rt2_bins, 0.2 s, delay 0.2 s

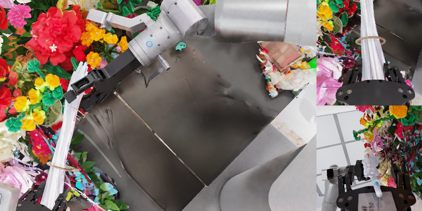R 416 164 229, 16 95 -25, -13 -23 -97, 69. L 327 326 206, 27 -73 -62, -88 -46 16, 36. Camera 162 208 962, 18 -18 -97, -71 -71 0

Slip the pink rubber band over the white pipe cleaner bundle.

0 113 120 133 126 131 128 2 128 128 128 128 128 128 255
